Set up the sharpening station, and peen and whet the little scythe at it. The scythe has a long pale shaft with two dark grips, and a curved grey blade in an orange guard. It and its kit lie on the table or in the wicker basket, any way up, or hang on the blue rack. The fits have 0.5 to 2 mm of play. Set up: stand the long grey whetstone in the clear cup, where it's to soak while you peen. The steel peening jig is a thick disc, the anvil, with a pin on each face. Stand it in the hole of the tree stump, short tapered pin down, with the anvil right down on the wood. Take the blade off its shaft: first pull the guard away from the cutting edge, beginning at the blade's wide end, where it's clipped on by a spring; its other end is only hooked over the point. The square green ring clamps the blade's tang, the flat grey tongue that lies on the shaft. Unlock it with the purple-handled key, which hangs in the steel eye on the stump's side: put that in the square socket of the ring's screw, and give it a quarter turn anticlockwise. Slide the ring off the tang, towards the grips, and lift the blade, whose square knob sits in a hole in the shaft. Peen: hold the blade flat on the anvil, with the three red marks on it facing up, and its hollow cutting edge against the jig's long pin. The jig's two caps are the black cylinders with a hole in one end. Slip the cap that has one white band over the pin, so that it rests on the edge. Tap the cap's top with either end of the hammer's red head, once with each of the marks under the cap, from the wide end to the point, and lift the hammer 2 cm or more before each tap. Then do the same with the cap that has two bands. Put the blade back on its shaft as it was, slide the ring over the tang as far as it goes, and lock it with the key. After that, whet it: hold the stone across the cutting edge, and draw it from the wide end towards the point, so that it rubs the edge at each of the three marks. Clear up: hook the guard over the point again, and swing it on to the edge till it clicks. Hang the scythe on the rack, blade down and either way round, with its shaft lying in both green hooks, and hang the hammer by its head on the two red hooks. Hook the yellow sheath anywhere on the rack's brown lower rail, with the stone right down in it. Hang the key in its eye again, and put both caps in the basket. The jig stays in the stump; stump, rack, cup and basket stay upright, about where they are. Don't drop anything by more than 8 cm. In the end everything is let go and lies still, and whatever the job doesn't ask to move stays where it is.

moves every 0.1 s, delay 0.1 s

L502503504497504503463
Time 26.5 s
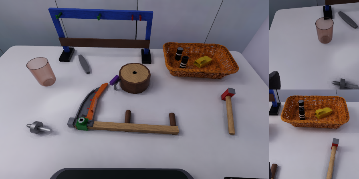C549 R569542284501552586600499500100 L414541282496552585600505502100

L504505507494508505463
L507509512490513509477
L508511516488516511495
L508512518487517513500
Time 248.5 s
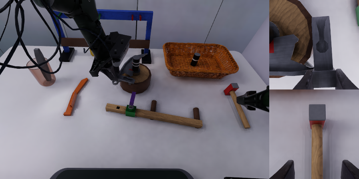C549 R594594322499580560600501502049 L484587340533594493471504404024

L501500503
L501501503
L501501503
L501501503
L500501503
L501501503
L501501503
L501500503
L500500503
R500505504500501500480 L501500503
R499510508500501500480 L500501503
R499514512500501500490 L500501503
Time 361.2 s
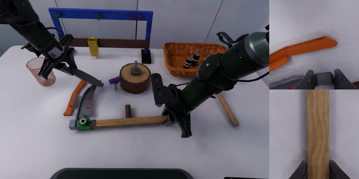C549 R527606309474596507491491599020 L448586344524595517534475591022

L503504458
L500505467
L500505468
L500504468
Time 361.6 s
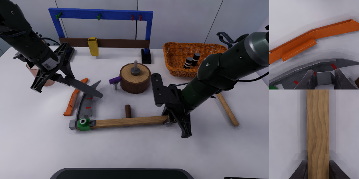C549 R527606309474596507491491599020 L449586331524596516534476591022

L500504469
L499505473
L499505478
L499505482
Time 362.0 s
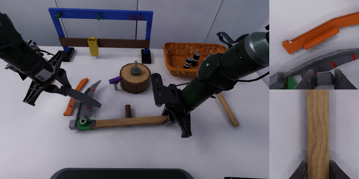C549 R527606309474596507491491599020 L449587321524596517534475591022

L499504485
L499504491
L497505496
L495507499
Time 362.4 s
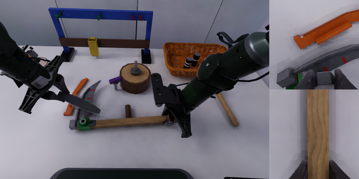C549 R527606309474596507491491599020 L449587317524596517534475591022

L493509500
L494508500
L493509501
L493510501
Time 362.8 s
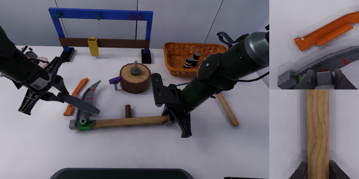C549 R527606309474596507491491599020 L448588317524595518535474590022

L493510500
L495509499
L496508498
L497508498
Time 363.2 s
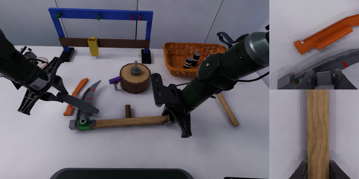C549 R527606309474596507491491599020 L447588317525595519535473590022

L497508498
L496507498
L497505499
L497504499
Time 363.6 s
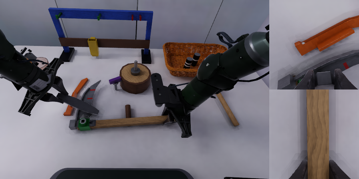C549 R527606309474596507491491599020 L447589317525595519534474590022

L498504499
L498503499
L498502499
L498502498
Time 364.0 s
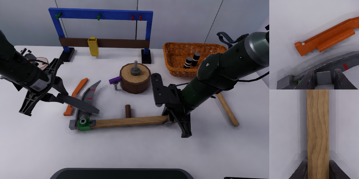C549 R527606309474596507491491599020 L447590317525595519532474591022

L499501498
L499501498
L499501499
L499501498
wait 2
L498501505
L496500510
L495500515
L497497519
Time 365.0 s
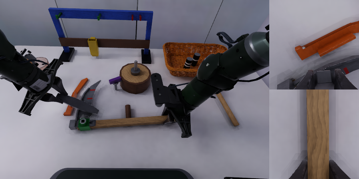C549 R527606309474596507491491599020 L446591318524595518532475591022

L499495521
L499494523
L500493525
L501492526
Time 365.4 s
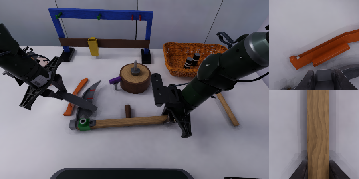C549 R527606309474596507491491599020 L444592323523596516534477591022

L503491526
L503491526
L504491525
L504490525502499499490
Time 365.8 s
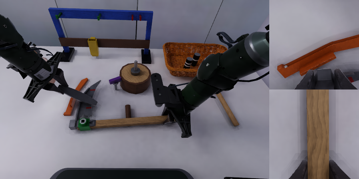C549 R527606309474596507491491599020 L443592329523596516534477591022

L505490525503499499490
L505490526503498499490
L506490526502497498490
L506490526502497498490
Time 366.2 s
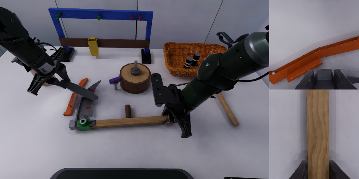C549 R527606309474596507491491599020 L443592335523596516536477590022

L506490524502497498490
L507490522502497498490
L507490520502497498490
L506491515502498498490
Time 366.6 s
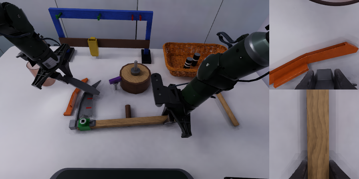C549 R527606309474596507491491599020 L444592340522596516536477590021

L506491514502498497490
L507491515502498497490
L507490517503497498490
L507490518503498498490
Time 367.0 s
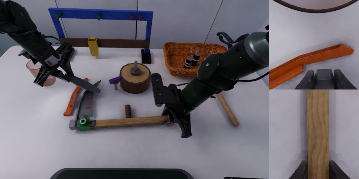C549 R527606309474596507491491599020 L444592342522596515536477591021

L506490515503497498490
L506490511502498498490
L506490509502498498490
L506490509502498498490
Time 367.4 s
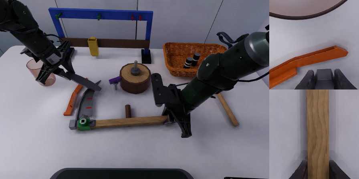C549 R527606309474596507491491599020 L445592344522596515536477591022

L506491508502498498490
L506490508503497498490
L505492507502498498490
L503494505
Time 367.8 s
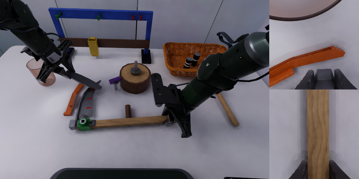C549 R527606309474596507491491599020 L445591345523596516534477591022

L503495503
L502497501
L502498500
L502498499
L502498499
L501498499
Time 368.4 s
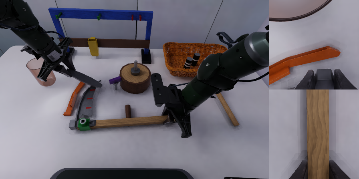C549 R527606309474596507491491599020 L445590346523596517534475591022

L501499500
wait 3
R500500500496500500490 L508490498
R500501500492500500490 L516481497
R500501500488500499490 L516474501506503499490
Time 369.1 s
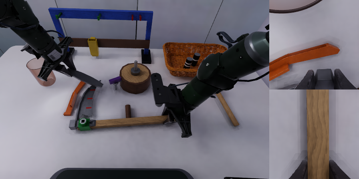C549 R527606309474597506491492599020 L447588346524596517533475591021

R499502499486500499490 L511473506511506499490
R499501498490500499490 L505474512516510500490
R500501497493500499490 L503475515520511501490
R500501497496500500514 L502476516521512502490
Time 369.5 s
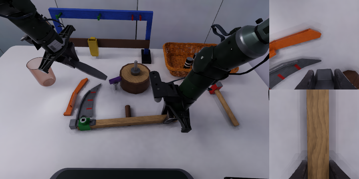C549 R527607310475597495491502600020 L451579348527593527538464585021

R500501498497500500509 L501476517522512503490
R500502498498500500507 L501475517522512504490
R500502497 L500475518523511505490
R501502497 L500474518523510507490
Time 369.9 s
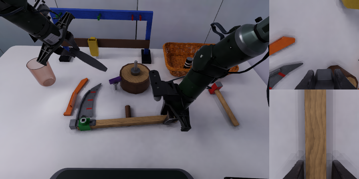C549 R526606310475597495491503600029 L452571353530585543549447569021

R501502497 L500475519523510508490
R501502499 L500475519522510510490
R500501499 L500476519522509511490
L500478519521508512490
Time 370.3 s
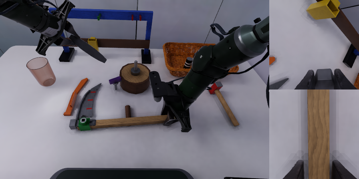C549 R527607309476597493491505599029 L453563358531575559560437549021

L499479519521508513490
L499481519521507515490
L499482520521506516490
L499484520520505517490
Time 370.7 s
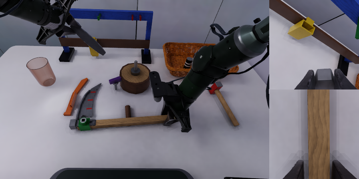C549 R527607309476597493491505599029 L454557364529564571572436528021

L499486521519505518490
L498490521517504520490
L499494522516503522490
L499496523515502523490
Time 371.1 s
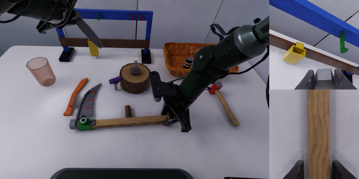C549 R527607309476597493491505599029 L454552370524553581584446511021

L499496524514501523490
L498498524513500523490
L498499523512499524490
L497500516508499517490
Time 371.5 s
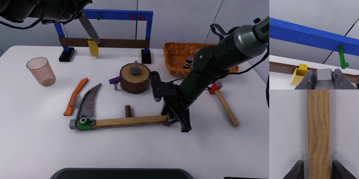C549 R527607309476597493491505599029 L455551377516545588594466501021

L497500514507498516490
L497500514506498515490
L497500515507498516490
L497501511505498512490
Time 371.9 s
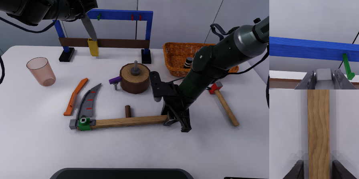C549 R527607309476597493491505599029 L455551381509540591598482499021

L497501510504498511490
L497500510504497511490
L498500511505497513490
L497500512505497514490
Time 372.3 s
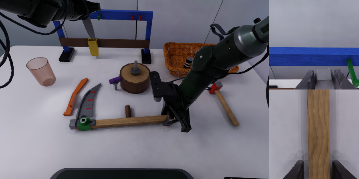C549 R527607309476597493491505599029 L455551384504537593600492499021

L497501509503498510490
L497501506502498507490
L497501503501498504490
L497501503501499503490
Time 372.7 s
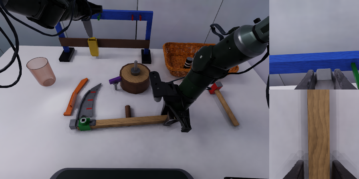C549 R527607309476597493491505599029 L455551386500535594600501500021

L497502503
L497502503
L497501502
L498500502
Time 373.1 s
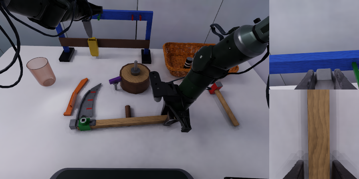C549 R527607309476597493491505599029 L455551386499535594600502500021

L498499501
hold
hold
hold
